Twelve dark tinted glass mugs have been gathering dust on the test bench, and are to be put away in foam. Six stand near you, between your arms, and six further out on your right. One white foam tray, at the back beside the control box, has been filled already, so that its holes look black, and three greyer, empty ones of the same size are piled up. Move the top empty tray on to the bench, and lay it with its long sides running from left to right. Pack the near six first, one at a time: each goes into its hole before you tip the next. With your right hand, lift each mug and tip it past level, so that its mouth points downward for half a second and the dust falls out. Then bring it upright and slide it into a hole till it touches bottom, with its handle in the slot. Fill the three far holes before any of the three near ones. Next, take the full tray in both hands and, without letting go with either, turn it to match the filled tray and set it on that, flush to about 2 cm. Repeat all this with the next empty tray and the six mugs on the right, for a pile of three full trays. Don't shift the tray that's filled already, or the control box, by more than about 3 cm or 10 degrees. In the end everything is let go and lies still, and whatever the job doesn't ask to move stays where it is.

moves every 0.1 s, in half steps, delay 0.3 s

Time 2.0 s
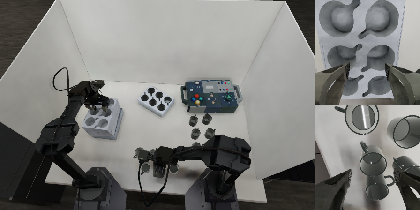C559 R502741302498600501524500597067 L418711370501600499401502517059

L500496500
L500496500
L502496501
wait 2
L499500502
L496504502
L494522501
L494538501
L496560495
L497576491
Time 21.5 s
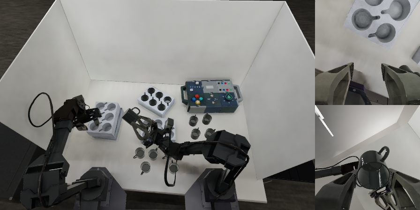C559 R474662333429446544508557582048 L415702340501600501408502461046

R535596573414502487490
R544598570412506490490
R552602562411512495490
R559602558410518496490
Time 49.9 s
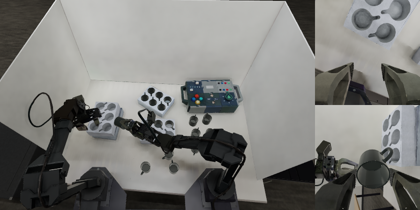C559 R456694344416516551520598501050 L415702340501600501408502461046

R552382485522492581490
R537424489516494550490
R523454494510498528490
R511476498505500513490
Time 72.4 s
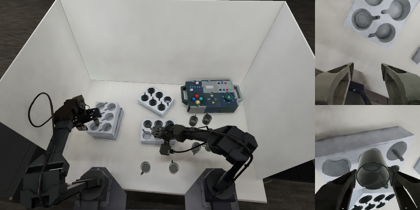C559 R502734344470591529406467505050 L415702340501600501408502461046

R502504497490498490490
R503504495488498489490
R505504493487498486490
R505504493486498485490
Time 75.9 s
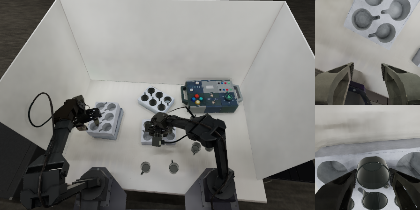C559 R500744346500600496400500510050 L415702340501600501408502461046

hold
hold
R502500497
hold
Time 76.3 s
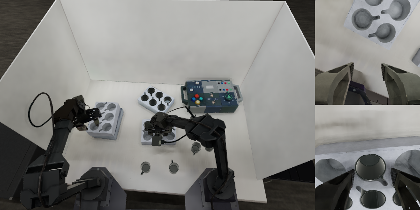C559 R499744347499600498400499509058 L415702340501600501408502461046

R501492498500500500510
R501488498500500500510
R497472491500500500506
R493458485
R476464450502492501500
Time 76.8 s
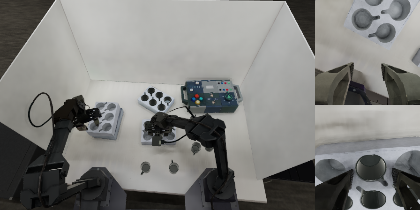C559 R499744347499600497400499509064 L415702340501600501408502461046

R463476413502486501500
R450488375503478499500
R445494358504476501500
R443500351504474501500
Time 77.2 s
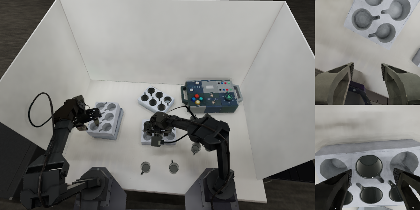C559 R497739343499600498400499507067 L415702340501600501408502461046

R446502353503476502500
R458504378502480501500
R468506402502484501500
R485506444503492499500
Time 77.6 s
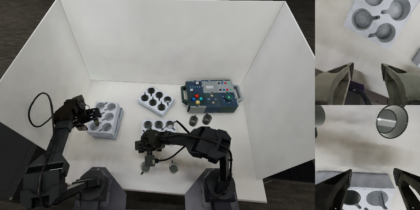C559 R487739319499600499400499493067 L415702340501600501408502461046

R499506470
R505506489
R507506493
R507506493
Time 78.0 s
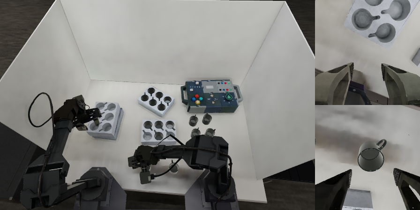C559 R480739303498600501401498483067 L415702340501600501408502461046

R507506493
R507506493
R505504493
R502504497
hold
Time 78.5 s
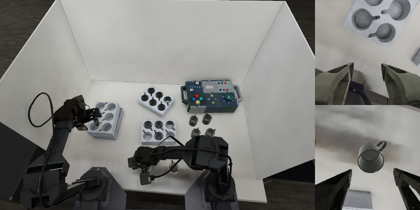C559 R480739303498600501401498484067 L415702340501600501408502461046

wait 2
R501506498
R503510499
R501526498
R501540498
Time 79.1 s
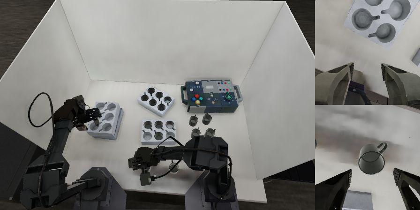C559 R481739302498600501401499484067 L415702340501600501408502461046

R500546500
R500544500
R502530501
R502516501
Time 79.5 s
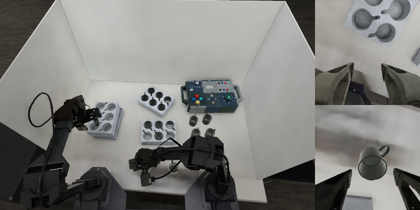C559 R481744302499600501401499484067 L415702340501600501408502461046

R501506503500500500490
R499502502500500500490
R499500502500500500494
hold
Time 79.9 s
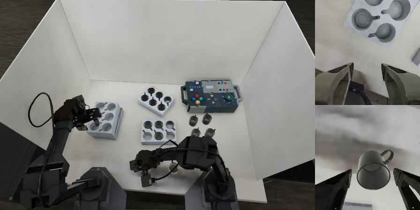C559 R481749302498600501401499484065 L415702340501600501408502461046

hold
hold
R499498502499500502479
R501498503500500500479
R501498503500500500486
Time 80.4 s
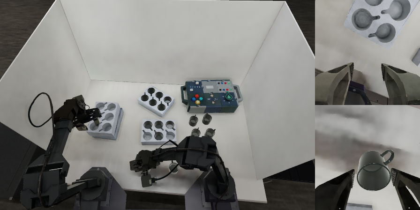C559 R481750302499600501401499484058 L415702340501600501408502461046

R499498502500500500486
R499498502500500500486
R499492502
R499484502
R497452501
R494420501
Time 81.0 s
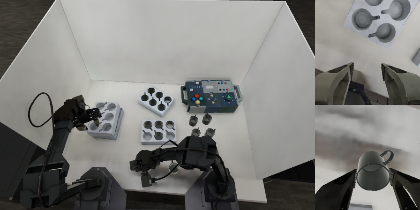C559 R481750302499600500401499484050 L415702340501600501408502461046

R484406509503502509490
R475406515504506515490
R444428535510516538490
R416446554516528562490
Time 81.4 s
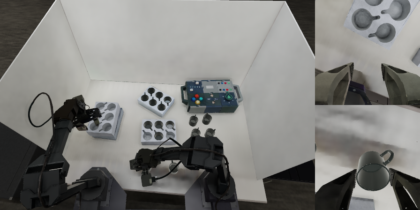C559 R482742302500600500401500484050 L415702340501600501408502461046

R395442581520538587490
R389430594521542600490
R399404600521542607490
R411384601520538609490
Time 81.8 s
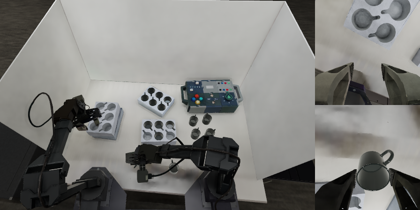C559 R472731308475596508403475494050 L415702340501600501408502461046

R433360597521536610490
R452346594520532611490
R481334584519528613490
R504328576521524614490
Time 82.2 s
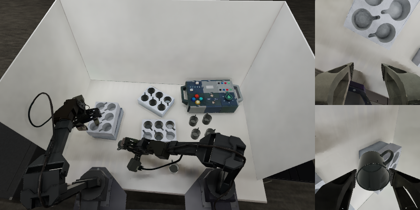C559 R456715325428562531437423508050 L415702340501600501408502461046

R532332559523516611490
R553334546524512609490
R564360530523506596490
R566386517522502581490
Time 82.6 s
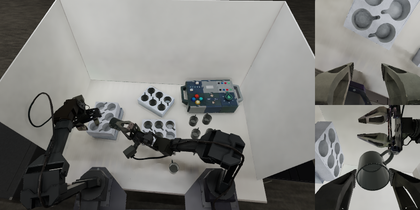C559 R453687340412500548501400501050 L415702340501600501408502461046

R546426507515500552490
R527454504510500531490
R509478501504498515490
R502484501503498509490
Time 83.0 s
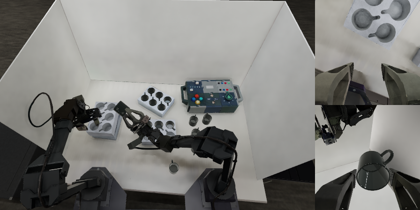C559 R463665344428450548551415488050 L415702340501600501408502461046

R501490503501498506490
R499492502
R501490503
R499490502
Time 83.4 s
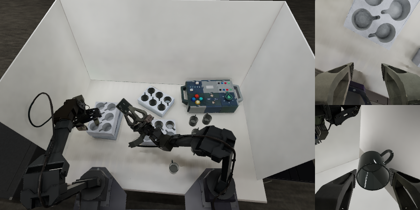C559 R466662345432443546557419485050 L415702340501600501408502461046

R500494500
hold
hold
hold
